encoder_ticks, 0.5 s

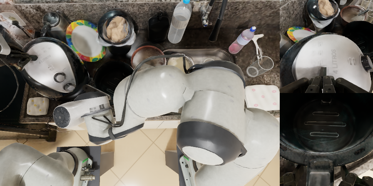R joints 31 25 37 -123 -50 130 131, 280 166 96, 33 -18 -93, -47 -88 1, 75. L joints -28 -44 54 -149 1 131 74, 427 408 322, 34 -47 -81, -81 -59 0, 1. Camera 71 -21 974, 29 -1 -96, -2 -100 0
2403,2337,2467,649,1482,3523,3537,75,1725,1548,2666,356,2064,3533,2885,1

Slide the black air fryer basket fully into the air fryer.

2405,2337,2466,649,1482,3524,3538,34,1707,1563,2683,354,2062,3546,2897,0
